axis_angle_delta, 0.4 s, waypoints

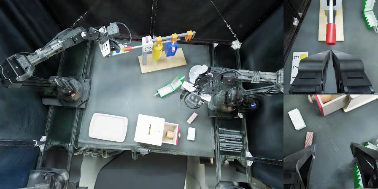R -59 -207 176, -46 26 -85, 48 88 1, 64. L 197 176 258, 18 -62 -76, -96 -28 0, 0. Camera -275 21 1054, 27 2 -96, 7 -100 0

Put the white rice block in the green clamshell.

right position: -12.3 -6.5 -9.9; rotation: -0.25 -0.59 0.76 26.6; gripper: 6.5
left rotation: 0.40 0.91 -0.14 0.1
